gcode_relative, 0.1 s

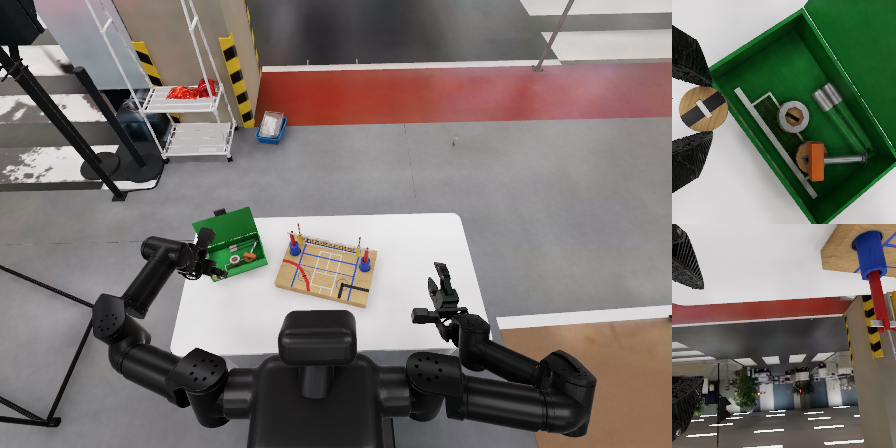R 428 -385 207, 96 9 -26, 27 -6 96, 80. L 479 414 84, 25 -6 -97, -26 -97 -1, 43. Camera -108 -42 1327, 55 -1 -84, -2 -100 -1

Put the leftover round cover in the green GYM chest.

T1 G91 G1 X0.0 Y0.0 Z0.0 A0.0 B0.0 C0.0 S79.9
T2 G91 G1 X7.8 Y-0.8 Z1.7 A-0.1 B-0.1 C0.0 S0.0
